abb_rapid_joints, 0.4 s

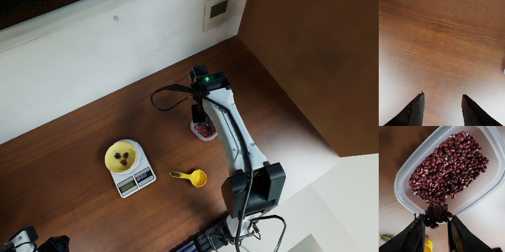R joints -14 117 107 -82 5 12, 376 -352 136, -5 -7 -100, -42 -90 9, 21. L joints -11 68 60 -63 -9 -24, 250 228 168, 32 9 -94, 27 -96 0, 41. Camera 226 -196 726, 27 -14 -95, -49 -87 0
T_ROB_R: MoveAbsJ [-14.0,117.3,106.6,-81.7,4.5,11.6], vmax, fine, tool0;
T_ROB_R: g_MoveTo 20.9;
T_ROB_L: MoveAbsJ [-11.3,68.3,59.6,-63.3,-9.0,-24.0], vmax, fine, tool0;
T_ROB_L: g_MoveTo 40.8;

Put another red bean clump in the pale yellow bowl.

T_ROB_R: MoveAbsJ [-13.0,117.1,106.1,-81.6,3.9,11.5], vmax, fine, tool0;
T_ROB_R: g_MoveTo 19.3;
T_ROB_L: g_MoveTo 40.7;
